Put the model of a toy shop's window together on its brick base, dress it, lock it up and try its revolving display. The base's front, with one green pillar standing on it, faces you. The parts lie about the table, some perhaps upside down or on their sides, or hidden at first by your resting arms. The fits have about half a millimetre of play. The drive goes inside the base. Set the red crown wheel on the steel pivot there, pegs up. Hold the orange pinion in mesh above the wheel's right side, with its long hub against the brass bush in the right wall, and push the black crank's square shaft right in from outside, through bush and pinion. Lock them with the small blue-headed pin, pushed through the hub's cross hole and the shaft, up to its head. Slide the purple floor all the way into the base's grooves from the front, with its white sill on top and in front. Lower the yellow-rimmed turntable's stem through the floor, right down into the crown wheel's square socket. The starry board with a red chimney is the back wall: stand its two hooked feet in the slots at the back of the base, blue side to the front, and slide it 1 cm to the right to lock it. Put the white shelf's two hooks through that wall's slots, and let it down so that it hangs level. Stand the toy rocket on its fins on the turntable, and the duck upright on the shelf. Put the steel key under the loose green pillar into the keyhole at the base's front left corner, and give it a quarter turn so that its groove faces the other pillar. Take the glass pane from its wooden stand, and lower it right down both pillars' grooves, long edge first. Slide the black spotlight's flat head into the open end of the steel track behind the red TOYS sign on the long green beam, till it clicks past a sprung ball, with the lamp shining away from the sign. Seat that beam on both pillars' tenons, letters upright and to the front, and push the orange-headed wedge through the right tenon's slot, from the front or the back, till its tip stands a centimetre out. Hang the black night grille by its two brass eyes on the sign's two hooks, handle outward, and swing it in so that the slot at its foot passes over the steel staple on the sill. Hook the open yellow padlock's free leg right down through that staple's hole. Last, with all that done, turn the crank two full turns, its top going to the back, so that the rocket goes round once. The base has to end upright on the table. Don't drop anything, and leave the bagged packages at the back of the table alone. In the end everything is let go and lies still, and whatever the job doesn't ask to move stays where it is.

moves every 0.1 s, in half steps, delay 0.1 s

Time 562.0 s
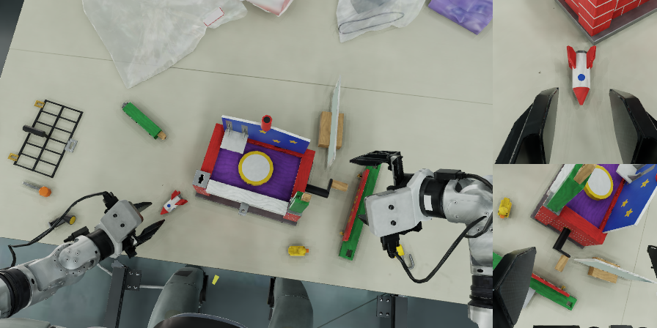C576 R544659275434571524485457589082e570630219 L461702274561560552565501424036e413636233

R533488470492522542500
R531490471492522542500
R531492474492522542500
R527496476492522542500
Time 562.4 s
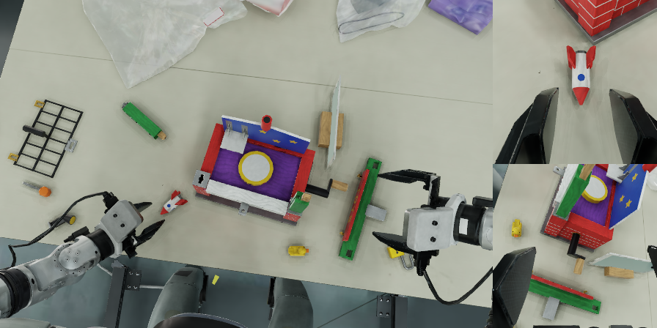C576 R549659270424559529505461592082e571630214 L461702274561560552565500424036e413636233

R526496478492524542500
R523498480494526541500
R519500482494526541500
R511504485494526541500
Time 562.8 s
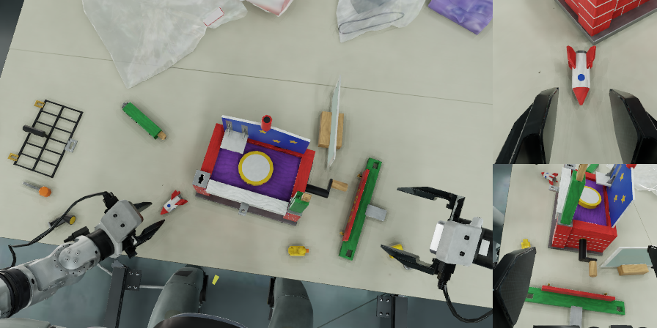C576 R554660266418543537527472592082e571631210 L461702274561560552565500424036e413636233

R510504486492526542500
R505506489493526539500
R501508494493524536500
R501506497495518528500
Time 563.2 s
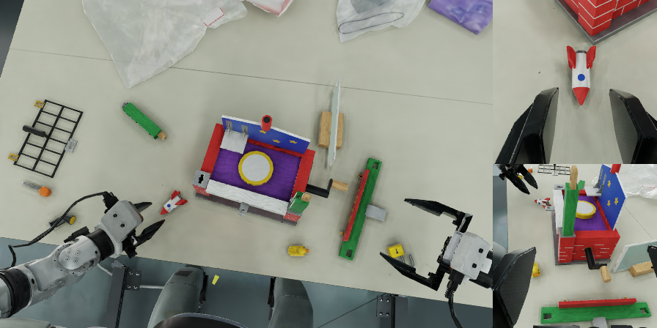C576 R554662263416525548546487588082e571631207 L461702274561560552565500424036e413636233

R499506498496516522500
R497508499495516521500
R494510499494518523500
R497508499496516519500
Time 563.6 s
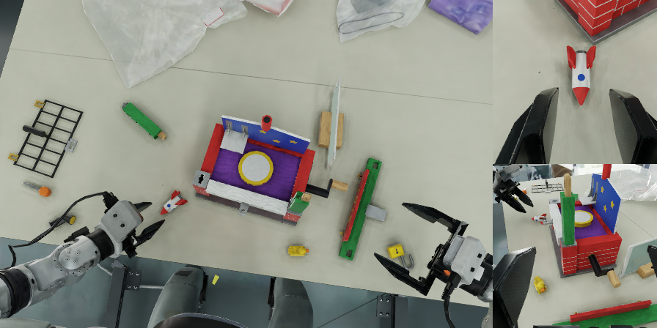C576 R553663263417516554554497584082e571631206 L461702274561560552565500424036e413636233

R500504500498510511500
R503500501501506504500
R504500499
R504500499
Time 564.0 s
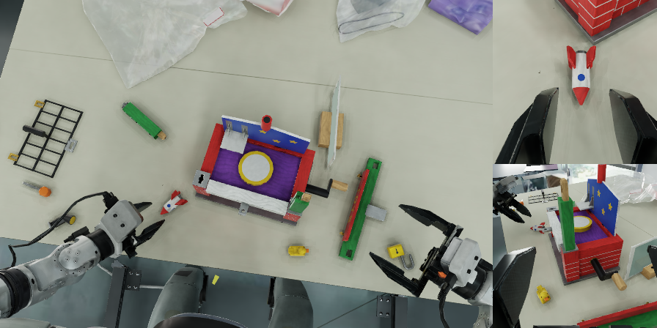C576 R552664263418513556557500582082e571632206 L461702274561560552565500424036e413636233

R504500499
hold
hold
hold
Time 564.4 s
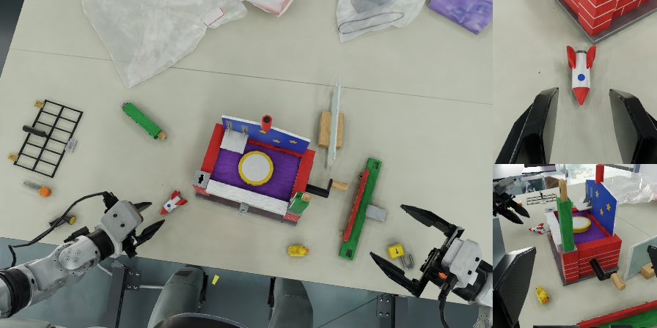C576 R553664263419513558558500581082e571631206 L461702274561560552565500424036e413637233

hold
L508518509502500499505
L516538516502498499505
L519542521
L514536524
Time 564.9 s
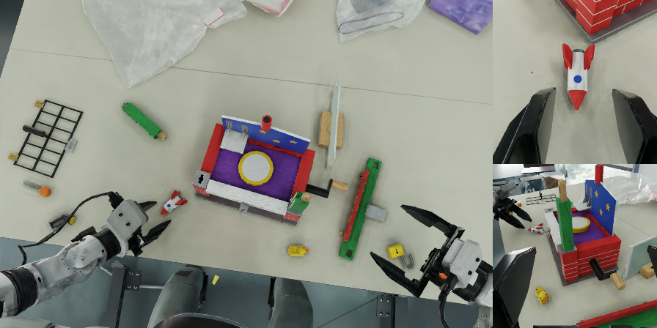C576 R553664263419513558558500581082e571631206 L463706274562558553566498425040e413642234

L512524521
L511520519
L505508514
L502502511
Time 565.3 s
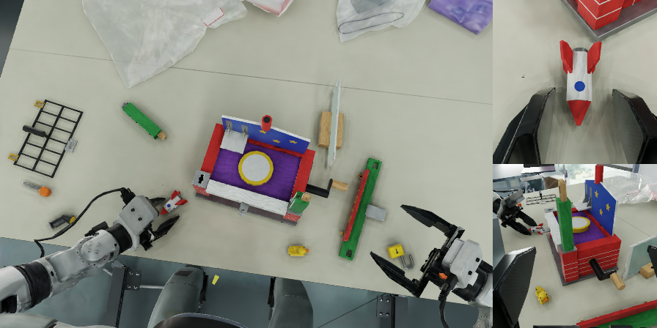C576 R553664263419513558558500581082e571631206 L466711277561559553566498425040e413649235

L500496507
L500496507
L499496506503502501460
L499496506503502501460
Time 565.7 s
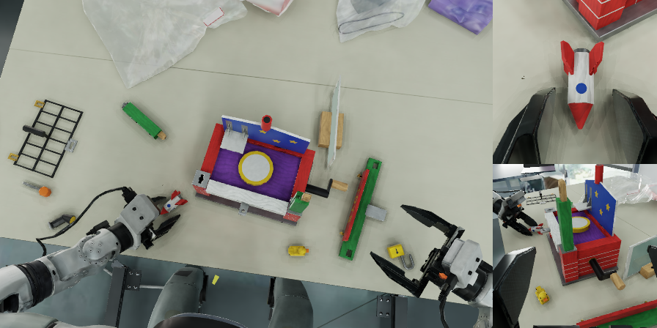C576 R553664263419513558558500581082e571631206 L466711277561559553566499425033e413650235

L501496504503502501474
L502496503503500501484
L501498502500500500484
L501498502500500500484
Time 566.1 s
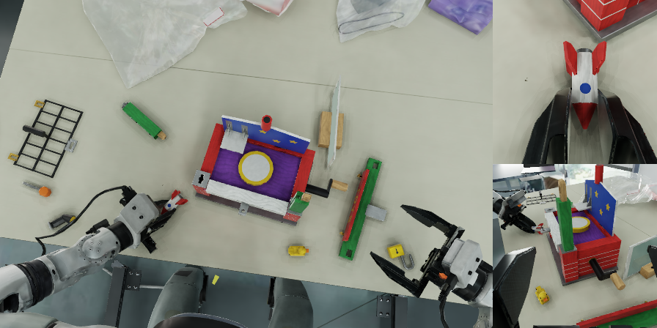C576 R553664263419513558558500581082e571631206 L466711278561559553566500425016e413648235

L502468499
L500438500
L502448499
L509474499
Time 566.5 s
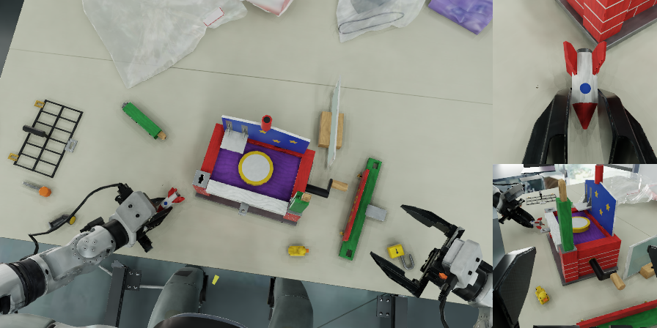C576 R553664263419513558558500581082e571631206 L465704278560560553565502424016e413644235

L507496500
hold
hold
hold
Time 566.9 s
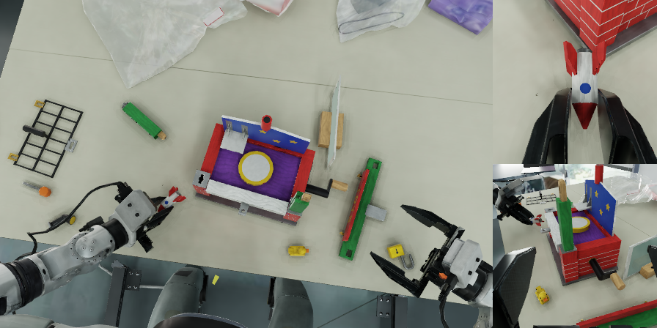C576 R553664263419513558558500581082e571631206 L466703278561559553565501424016e413642235

L492490506502504503490
L482478510508510509490
L474470515512514514490
L475468517513516513490
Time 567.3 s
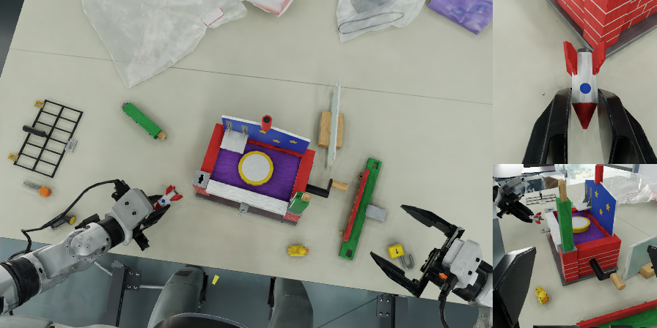C576 R553664263419513558558500581082e571631206 L464701279560560552563504422016e413639235

L471458522517522518490
L465450526523528523490
L463446530525530526490
L465450531525530526490
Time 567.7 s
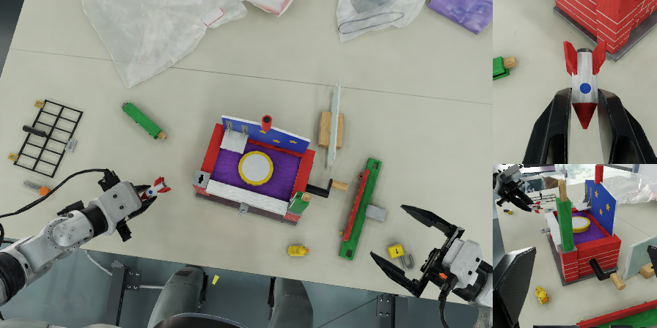C576 R553664263419513558558500581082e571631206 L458693283561562550548521415016e415631234

L470452530524530527490
L473454531524530527490
L477456530525530529490
L479458529525530529490
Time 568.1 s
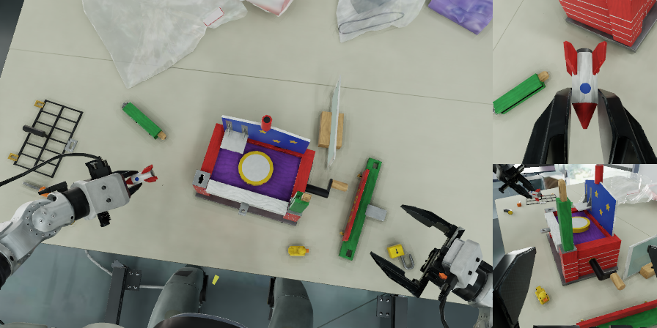C576 R553664263419513558558500581082e571631206 L454685288561564547528538412016e416627233

L483460528525530529490
L486462529526530528490
L490464528528528530490
L495466528528528530490
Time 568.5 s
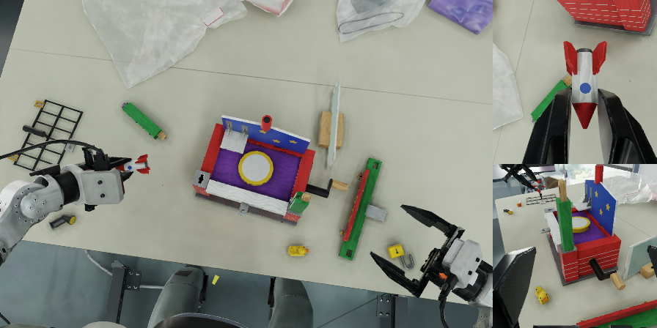C576 R553664263419513558558500581082e571631206 L452680292559567545508551414016e416627233

L498468526525528529490
L501472526525528529490
L504472527528528530490
L505474525528528530490
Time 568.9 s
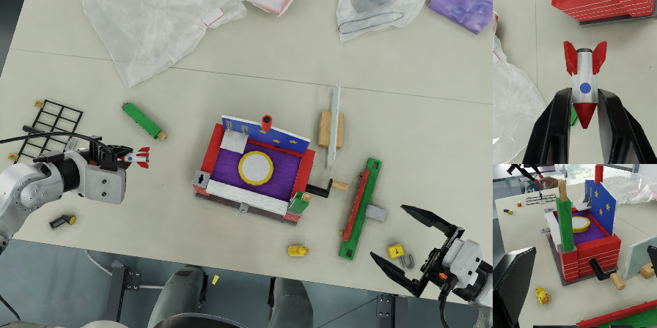C576 R553664263419513558558500581082e571631206 L454675296557570543481563424016e415630234

L510476525528526530490
L513478523526526528490
L516480520528526530490
L518482519526526531490
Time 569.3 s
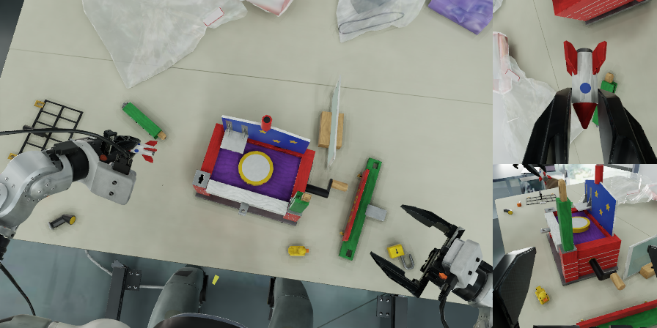C576 R553664263419513558558500581082e571631206 L456672299554572544461568437016e415635237

L521484517526528531490
L526488514525528529490
L530490511526528528490
L531492510526528528490
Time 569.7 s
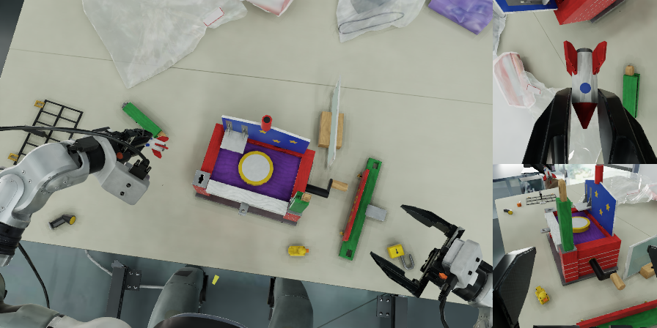C576 R553664263419513558558500581082e571631206 L462670301550574545438567459016e416640243

L536494510525528529490
L536498507525526529490
L539500505525526529490
L541502503525528529490
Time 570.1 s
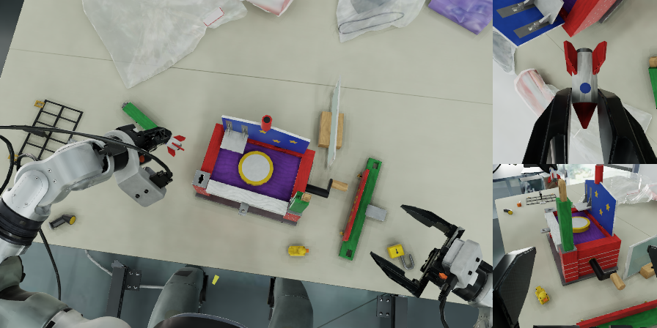C576 R553664263419513558558500581082e571631206 L470669302546575547423560480016e419643248

L546502503525528529490
L544506501525528529490
L548508499525528529490
L549508498526528528490
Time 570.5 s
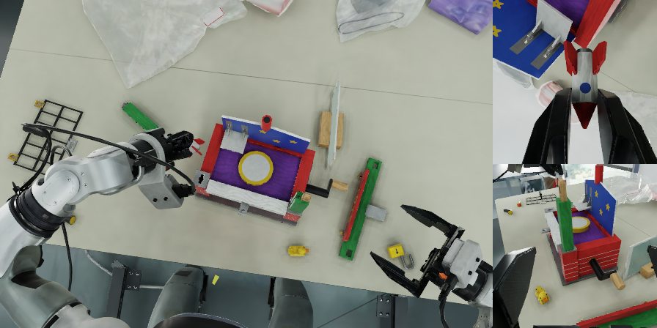C576 R553664263419513558558500581082e571631206 L478670302544576549413550500016e423646254

L553508495526528528490
L553508495526526528490
L556508493526528528490
L556510490526528528490
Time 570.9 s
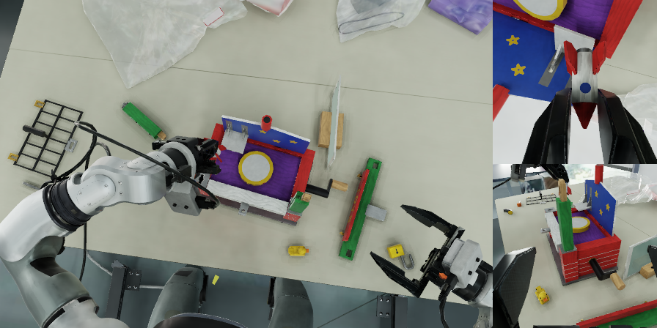C576 R553664263419513558558500581082e571631206 L489672300541575552409532525016e431648260

L557512488526528528490
L555512489525526526490
L537506494520518518490
L529504497516514516490
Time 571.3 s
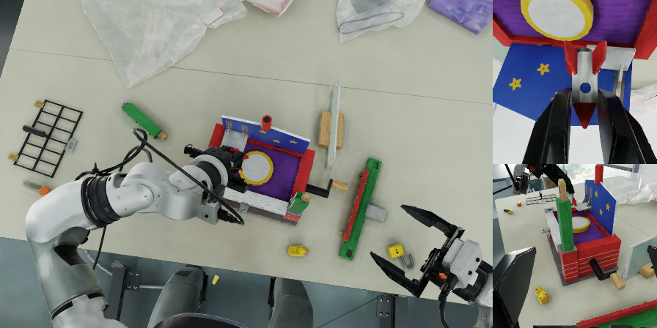C576 R553664263419513558558500581082e571631206 L500674297539574555411515544016e438649265

L527502496515512514490
L533502495515514511490
L523500499514508510490
L518498502513506508490
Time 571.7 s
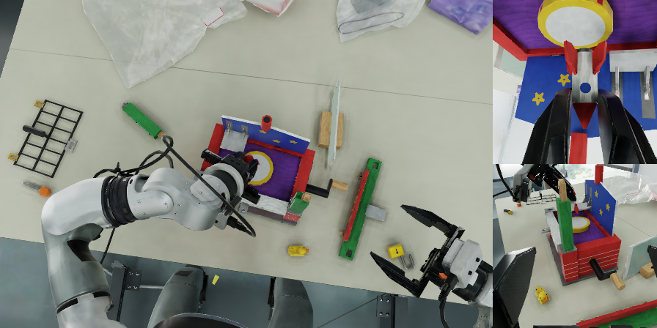C576 R553664263419513558558500581082e571631206 L504676295538573556414506551016e443649267

L514500503509504506490
L508504504507502503490
L506506505506502501490
L506510505e501496502
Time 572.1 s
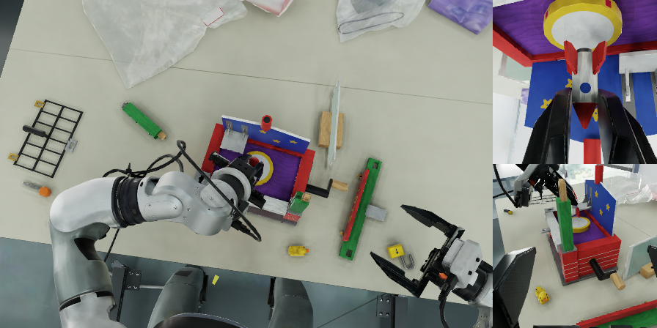C576 R553664263419513558558500581082e571631206 L505677295537573558415501553016e445649267

L506508505e503494501
L503502505
L505494504
L503490505
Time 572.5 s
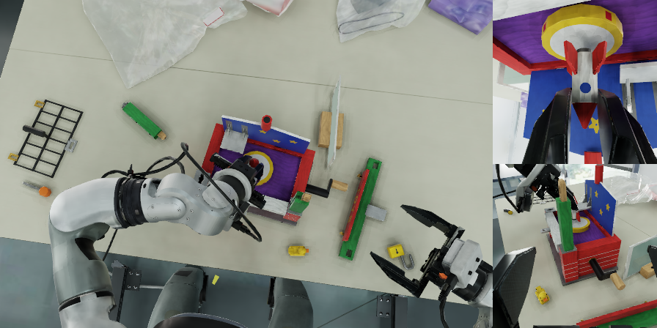C576 R553664263419513558558500581082e571631206 L506679295537573557415501553016e445649267

L503490505
L503490505
L503492505
L504494502
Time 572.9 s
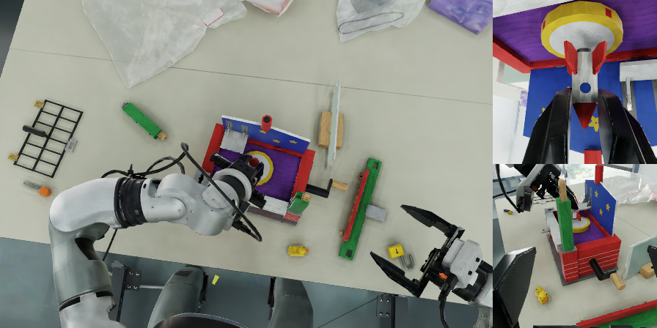C576 R553664263419513558558500581082e571631206 L506679295537573558415501553016e445649267

L503496501
hold
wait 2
L502504503
L504510502
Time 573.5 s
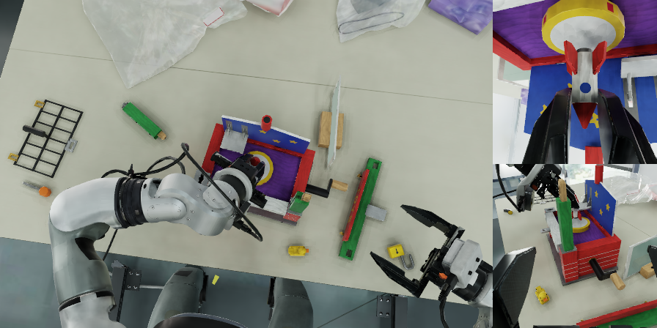C576 R553664263419513558558500581082e571631206 L506678295537572559415501553016e445649267

L504514502
L499520503
L498520501
L498518501
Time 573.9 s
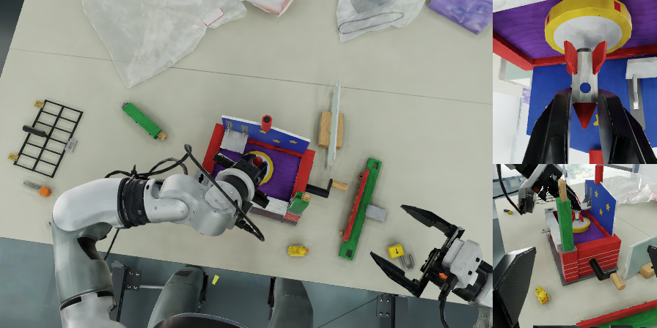C576 R553664263419513558558500581082e571631206 L507680296538571559415501553016e445650267

L497514499
L497512499
L497510499
L497508499
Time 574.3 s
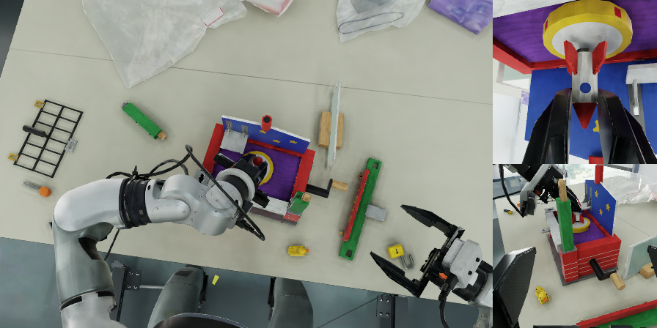C576 R553664263419513558558500581082e571631206 L507680296538571559415501553016e445651267

L496508498
L496508498
L497506499
L497504499
hold
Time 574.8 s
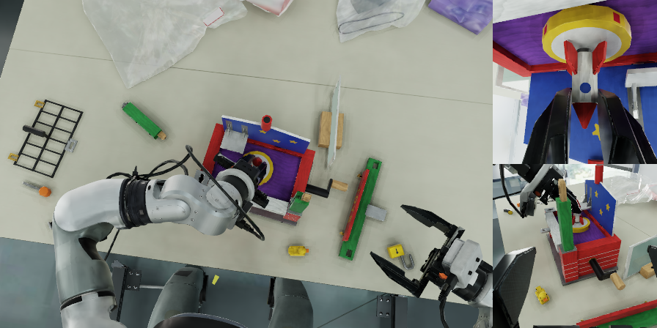C576 R553664263419513558558500581082e571631206 L507681296538572559415501553016e445651267

hold
L500502500501500502518
L500502500501500502518
L500500500501500502515
hold
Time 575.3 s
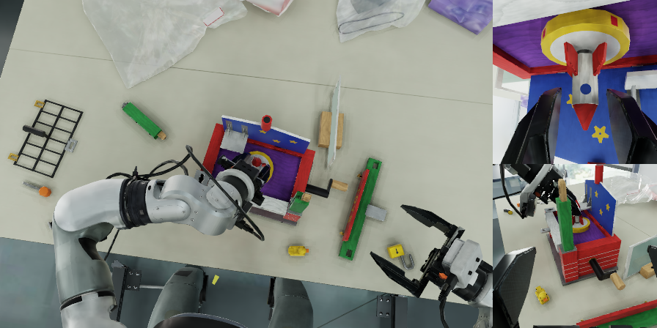C576 R553664263419513558558500581082e571631206 L507681296537572559415501553033e445651267

hold
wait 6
L496486491
L489472481
L488462472
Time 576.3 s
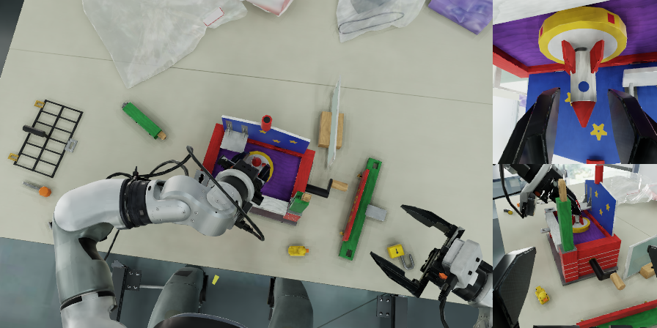C576 R553664263419513558558500581082e571631206 L506679295536571560415499553033e445650267

L487458470
L491468477494496495500
L495478482488492493500
L499490488483488490500e494476499
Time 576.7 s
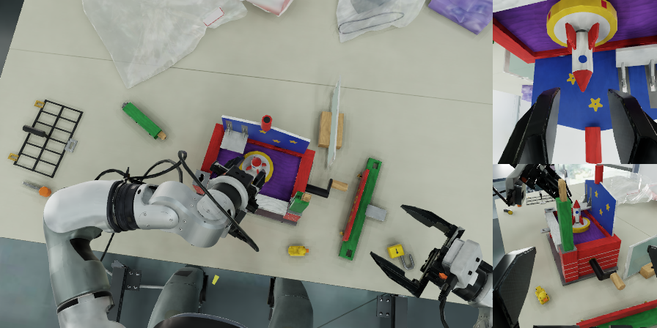C576 R553664263419513558558500581082e571631206 L504674291537572559414501551033e443647267

L499494491479486487500e493474500
L500502490474482486500
L504506485469480483500
L504500485468478481500
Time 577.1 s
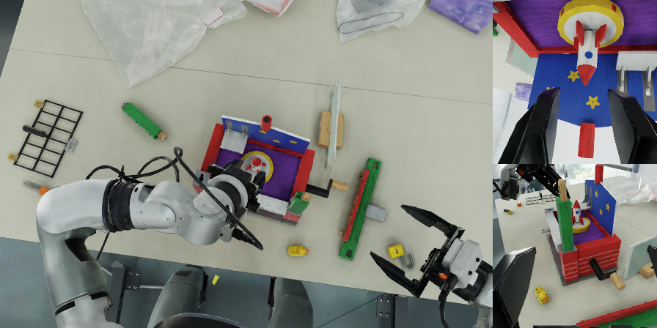C576 R553664263419513558558500581082e571631206 L504672290537575555411512544033e443644267

L503496486465474478500
L505500482464474479500e496490498
L506500481462474480500e496488498
L507504478462474480500
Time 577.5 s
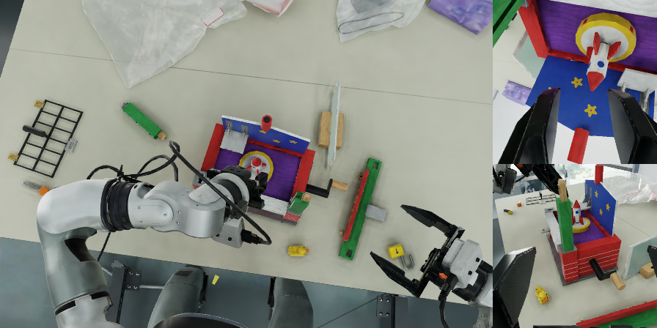C576 R553664263419513558558500581082e571631206 L505672288539580545408531525033e443645267

L507506476461474478500
L509504474463474477500
L509502474464474479500
L511504473464474479500e497498499
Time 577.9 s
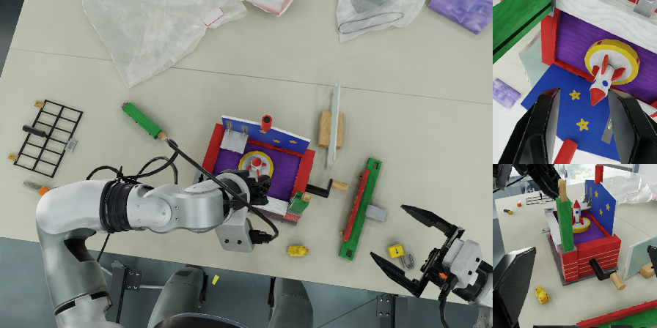C576 R553664263419513558558500581082e571631206 L506673284543584534411545503033e442645267

L511504473464474479500e494496499
L508508473464474479500
L509510470464474479500
L511510470464474479500
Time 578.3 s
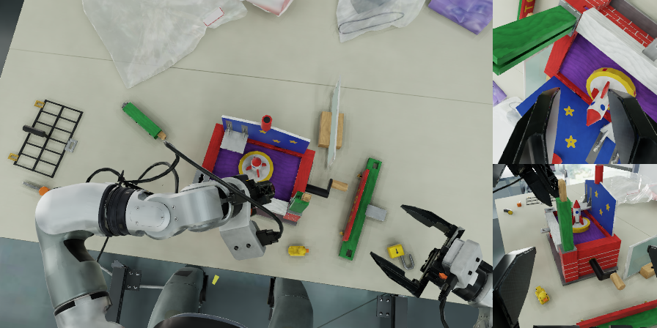C576 R553664263419513558558500581082e571631206 L508674280548584525417553483033e442646267

L512508472465474478500
L512510472466474479500
L510510472466474479500
L510512472465474480500
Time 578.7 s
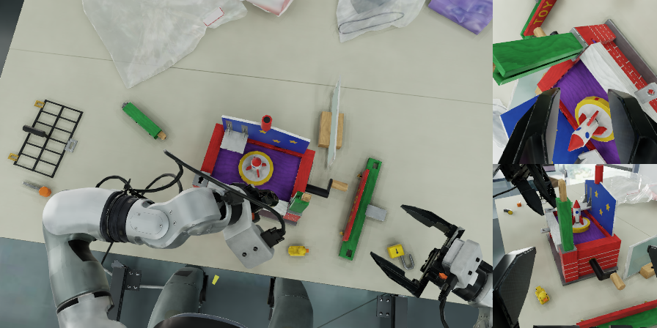C576 R553664263419513558558500581082e571631206 L510676274555582516428557461033e442650266

L508514473464474479500
L511516473466474479500
L511518473466474479500
L510520476466474479500
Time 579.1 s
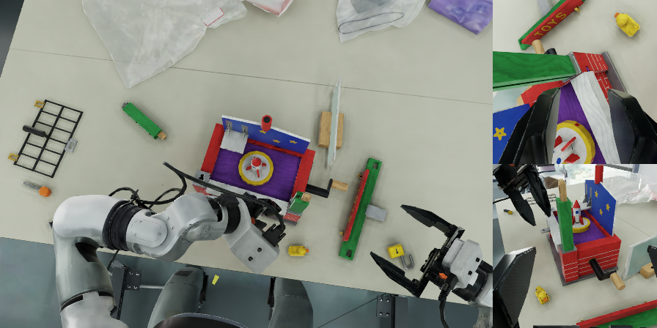C576 R553664263419513558558500581082e571631206 L512679268564576508444554437033e443658264

L507522476466474479500
L509524477468474481500
L510524476468474481500
L509528477468474481500
